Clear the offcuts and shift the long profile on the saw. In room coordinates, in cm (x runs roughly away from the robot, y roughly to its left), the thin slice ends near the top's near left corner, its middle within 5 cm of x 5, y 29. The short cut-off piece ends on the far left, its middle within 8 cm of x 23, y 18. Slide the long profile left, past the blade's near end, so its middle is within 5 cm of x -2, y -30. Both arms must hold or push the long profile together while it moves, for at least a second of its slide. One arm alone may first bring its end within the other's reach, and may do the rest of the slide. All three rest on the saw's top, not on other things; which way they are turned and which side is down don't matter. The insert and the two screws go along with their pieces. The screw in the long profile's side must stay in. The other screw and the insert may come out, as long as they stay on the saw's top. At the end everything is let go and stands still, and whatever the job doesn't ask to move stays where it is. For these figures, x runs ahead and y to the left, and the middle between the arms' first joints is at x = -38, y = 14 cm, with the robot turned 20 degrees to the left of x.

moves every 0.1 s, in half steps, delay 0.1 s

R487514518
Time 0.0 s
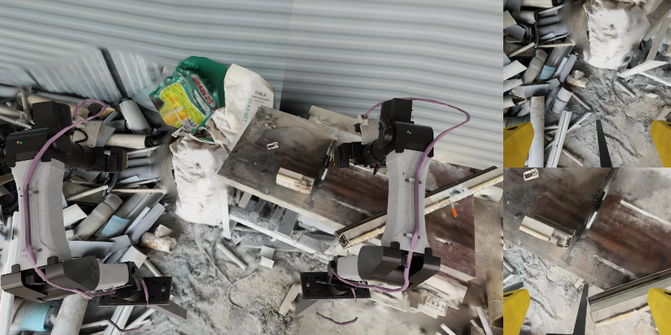C556 R576656364497589545600501505094 L399653357497588548600503502095

R474528533500496500500
R455554561497494499500
R442570584498492501500
R431584607500492500500
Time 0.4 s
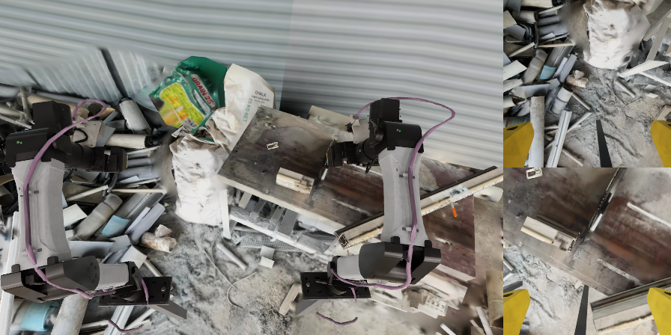C556 R572661369495590543600501509094 L399653357497588548600503502095

R426586619504494498500
R423586627506494499500
R420586629508494498500
R421586628509494500500
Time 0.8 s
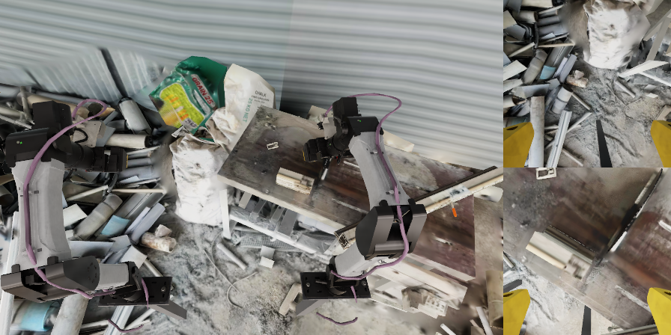C556 R559677385492592539599501517094 L399653357497588548600503502095

R420584629509494500500
R419578631509492500500
R415568638512492501500
R413566634512490501494
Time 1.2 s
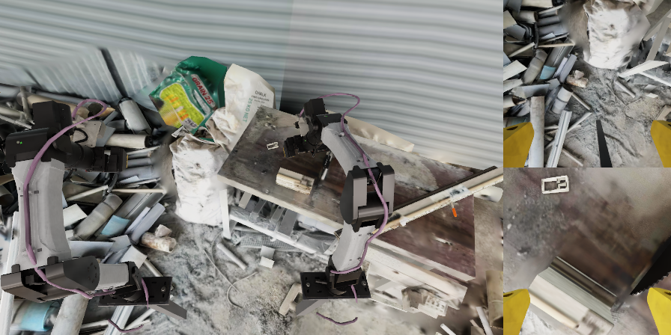C556 R546695404491593537597500523094 L399653357497588548600503502095

R413570628510490502494
R420568612507492501500
R428562597504492500500
R445548573504494498500
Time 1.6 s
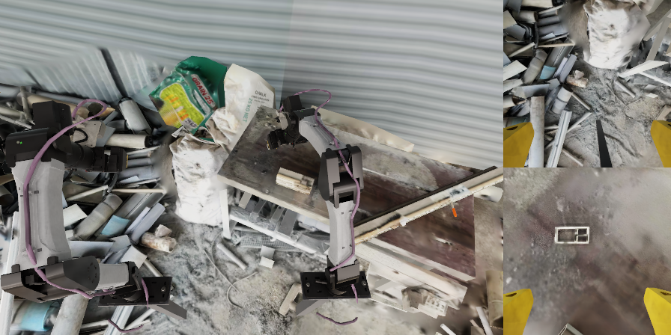C556 R533708424488591539596500529089 L399653357497588548600503502095

R458534553
R476520523
R488510506
R495506496
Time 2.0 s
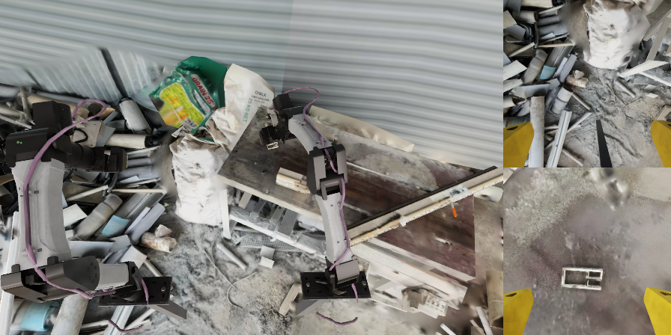C556 R527714433487590541595499531089 L399653357497588548600503502095

R495504496
R495504496
R495504498
R495504498
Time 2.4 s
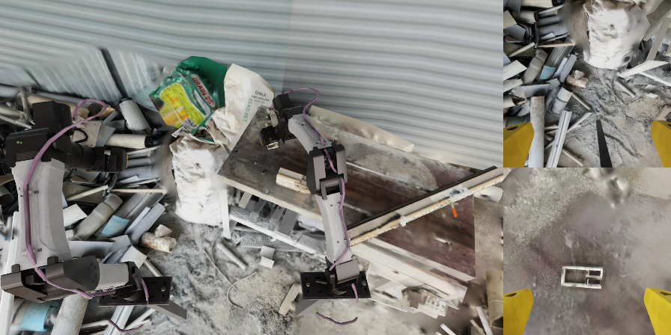C556 R527714433488591540595499531089 L399653357497588548600503502095

R495504498
R495504498
R495504498
R495504498
R495504498
R495508496
R498508496
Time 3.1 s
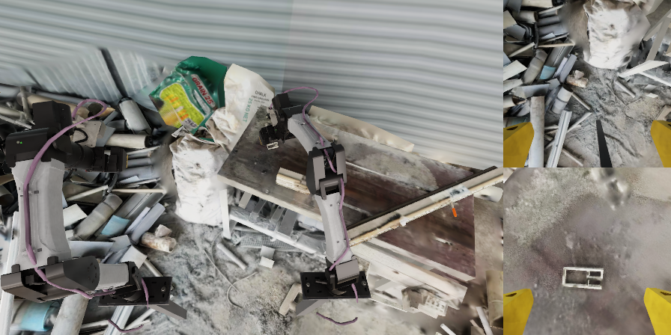C556 R526713433488591540595499531089 L399653357497588548600503502095

R501506497
R501506497
R501506497
R501506497
R501506497
R501506497
R501506497
R501506497
R501506497
R501506497
R501506497
R499512498
R499516498
R497522499498502501500
R497528499
R497532499498504501500
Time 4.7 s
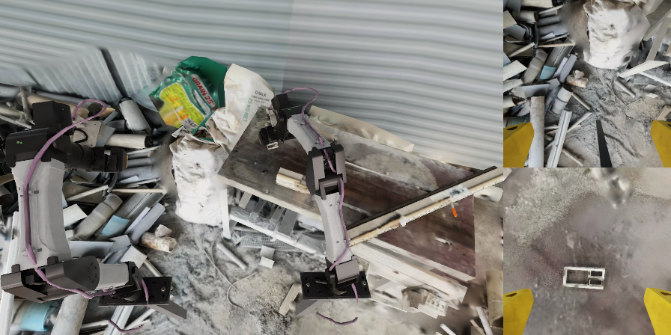C556 R526714433488591540595499531089 L399653357497588548600503502095

R496534497
R496526500500504500500
R496524502
R496522505502504499500
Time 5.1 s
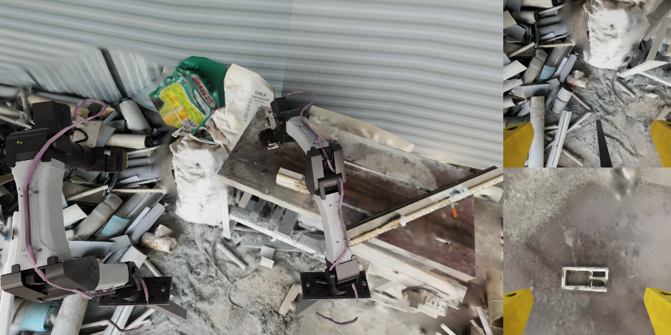C556 R526718432489591539596499529089 L399653357497588548600503502095

R496526502500506500500
R498530501
R499532498500506500500
R499532498
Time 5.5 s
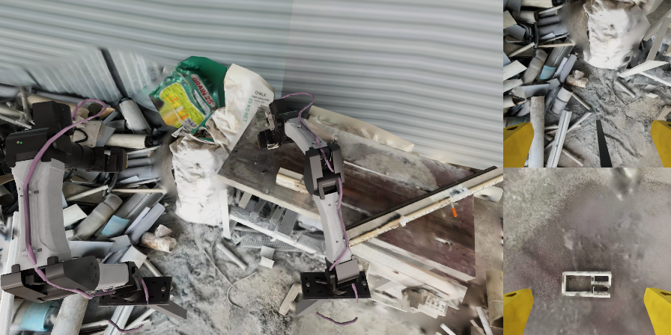C556 R525720433490591540596499527089 L399653357497588548600503502095

R498528501
R496522505503504501500
R496520505503506501500
R496526502
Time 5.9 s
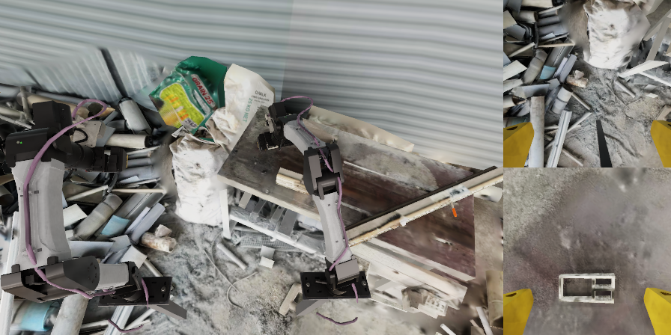C556 R525723432491591540597499525089 L399653357497588548600503502095

R498530501
R500532500
R502532499
R502530499
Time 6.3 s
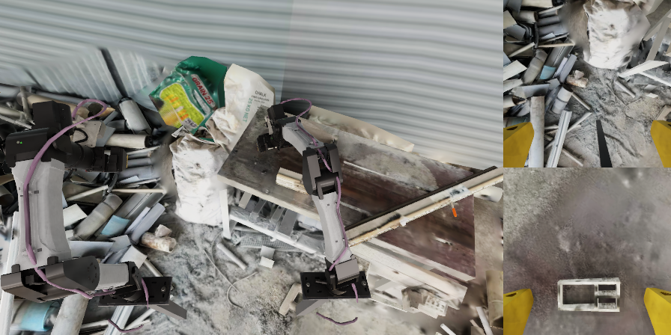C556 R525726433491591541597499523089 L399653357497588548600503502095

R500500500
R500500500500500500500
hold
hold
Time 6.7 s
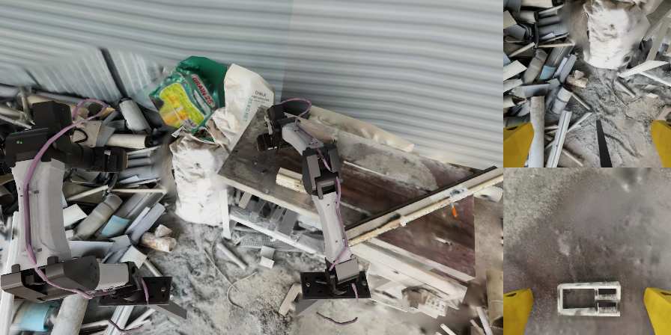C556 R525726433491590542597499523089 L399653357497588548600503502095

hold
R500500500500500500460
R500500500500500500460
R500500500500500500460
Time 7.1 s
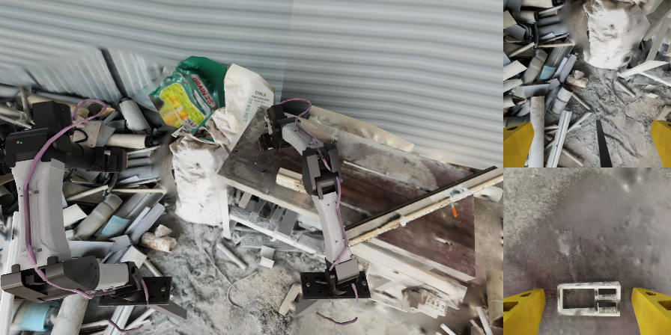C556 R525726433491590542597499523060 L399653357497588548600503502095

R499502498500500500460
R500500500500500500460
R500502500500500500460
R499502498500500500460
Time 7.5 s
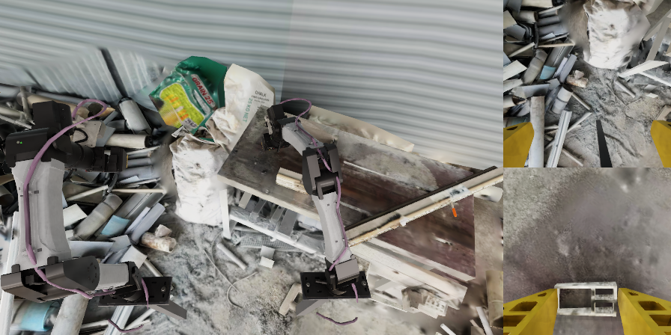C556 R525726433492590542597498523047 L399653357497588548600503502095

R500500500
R500502500
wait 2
R500478500
R500454500
R480432483
R459414469
R424430435
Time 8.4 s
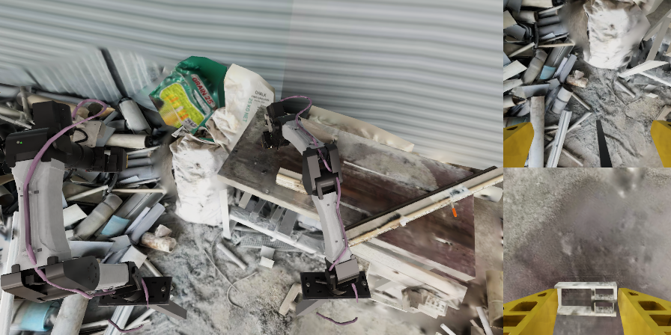C556 R524723433492591541597498523047 L399653357497588548600503502095

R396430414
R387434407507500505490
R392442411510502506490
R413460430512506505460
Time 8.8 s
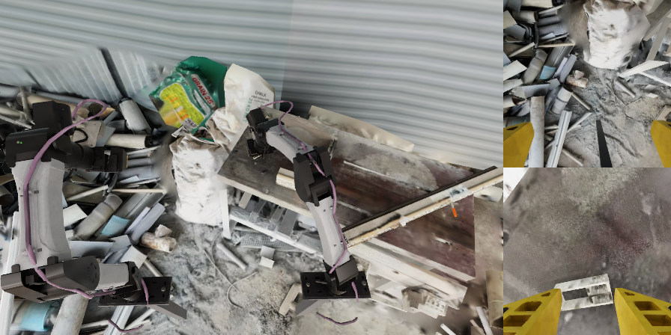C556 R506720418492592537596498527024 L399653357497588548600503502095

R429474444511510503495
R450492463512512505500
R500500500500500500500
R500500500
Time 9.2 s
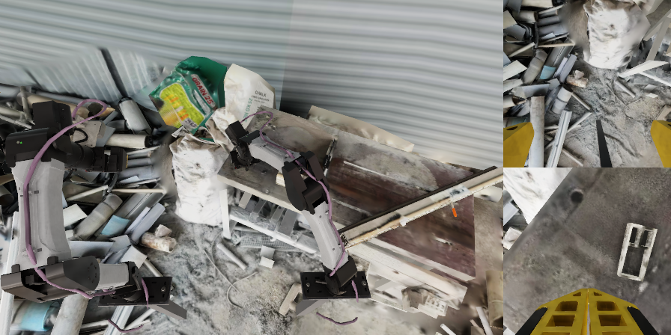C556 R493723406492593537596498528000 L399653357497588548600503502095

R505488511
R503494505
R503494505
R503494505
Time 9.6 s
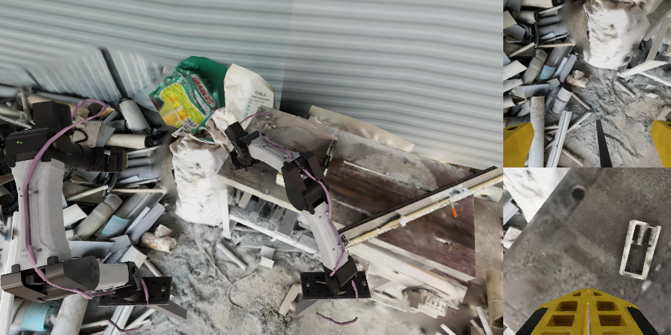C556 R493722406492593537596498527000 L399653357497588548600503502095

R507482510500504500521
R513468516500508500521
R526456529498520501535
R537450537496528500521
R550464542492534497532
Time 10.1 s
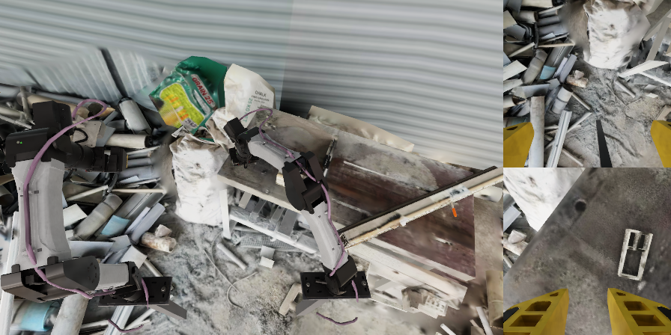C556 R493718409491592538597499524036 L399653357497588548600503502095

R562482538489536497522
R561500523487532493511
R551506512487526493500
R535504502490518494500
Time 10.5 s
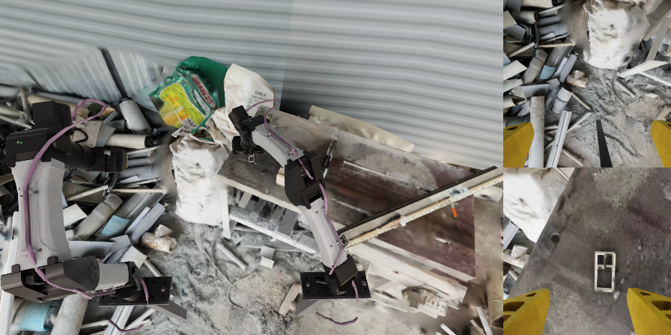C556 R498714416496593537600501509062 L399653357497588548600503502095

R524500499495510496500
R521498498498506496500
R519496502
R519496502
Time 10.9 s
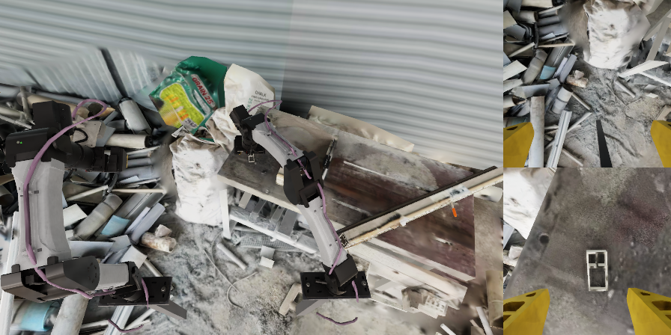C556 R500714416499594534600500505062 L399653357497588548600503502095

R517494503
R517494503
R517494503
R517494503
R517494503
R517494503
R514494502
R509490500
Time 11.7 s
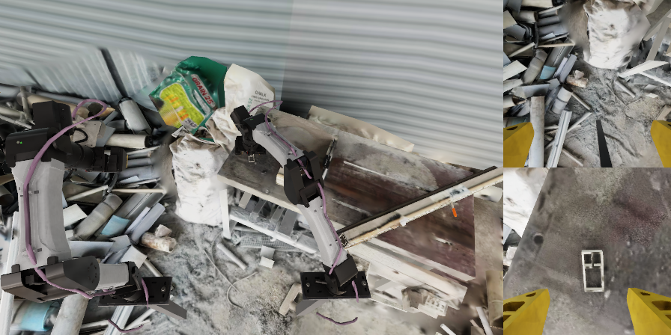C556 R501715416500594534600499503062 L399653357497588548600503502095

R504488500
R500486500
R500486500
R500486500
R500486500
R500486500
R500486500
R500486500
R500486500
R500486500
R500486500
R501486502
R501492502
R502498504
R502504504
